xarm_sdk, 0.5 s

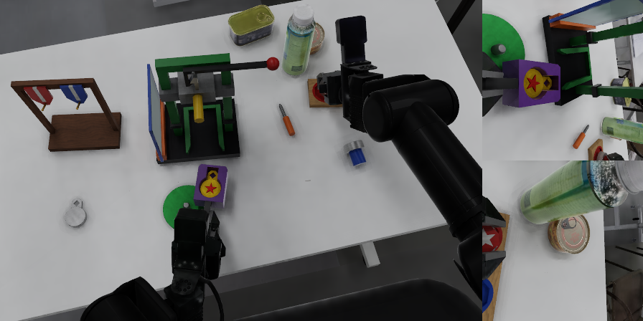R 645 -240 58, 67 1 -75, 1 -100 0, 26. L 387 58 51, 79 -22 -57, -27 -96 1, 12. Camera 136 32 900, 39 -6 -92, -16 -99 0
right.set_servo_cartesian([645.0, -240.3, 58.2, 179.8, -41.8, 0.9])
right.set_gripper_position(207)
left.set_servo_cartesian([386.5, 57.7, 50.8, 179.3, -54.9, -15.0])
left.set_gripper_position(97)

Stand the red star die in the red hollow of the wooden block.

right.set_servo_cartesian([647.4, -235.8, 54.2, 180.6, -42.8, 0.5])
right.set_gripper_position(0)
left.set_servo_cartesian([386.5, 57.7, 50.8, 179.4, -54.9, -15.0])
left.set_gripper_position(0)
